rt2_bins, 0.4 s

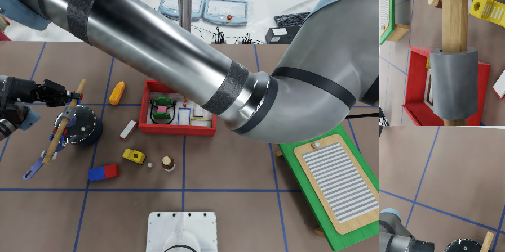R 572 321 540, 10 49 -87, 29 -85 -44, 17. L 512 380 223, 10 -86 -50, -12 49 -87, 23. Camera 188 -20 788, 36 -1 -93, 0 -100 1

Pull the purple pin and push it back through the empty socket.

0 141 108 209 128 114 114 254 128 128 128 128 128 128 255
